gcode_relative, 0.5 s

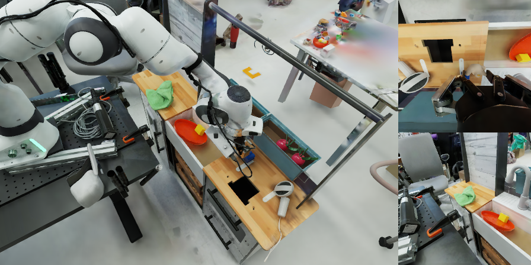R 651 -335 80, 12 -1 -99, -6 100 -1, 61. Camera 245 -728 927, 30 52 -80, 87 -50 1

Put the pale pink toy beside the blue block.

G91 G1 X-10.1 Y-6.6 Z-29.9 A-0.1 B0.2 C-0.6 S20.4
